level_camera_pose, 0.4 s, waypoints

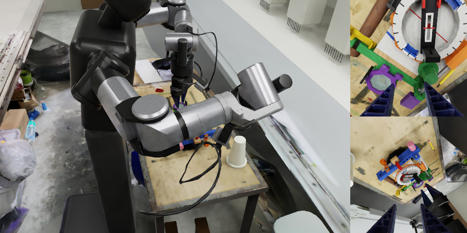R 117 603 758, -30 79 54, -90 -42 12, 33. L 20 738 1035, 2 100 1, -51 2 -86, 41. Camera 905, 0 62 79, 100 0 0
R529651439470579554410458512033 L505684509502600501449502414041

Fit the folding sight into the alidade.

R529651439470579554410458512034 L494696543501600501459501409042
